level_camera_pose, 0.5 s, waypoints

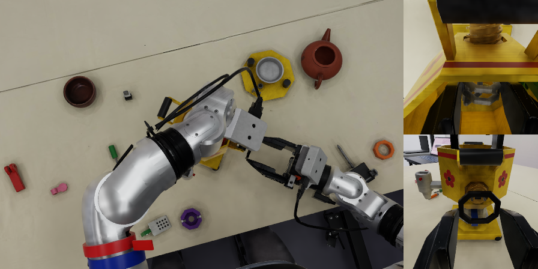R 97 738 132, -92 1 39, 39 -1 92, 38. L 14 733 166, 0 100 0, -36 0 -93, 33. Camera 833, 0 98 21, 100 0 0
R524685283408501539539499592038 L504683292500600500464500407033

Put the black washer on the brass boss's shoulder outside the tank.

R524684283408501539539499592000 L506683291500600500464500407000
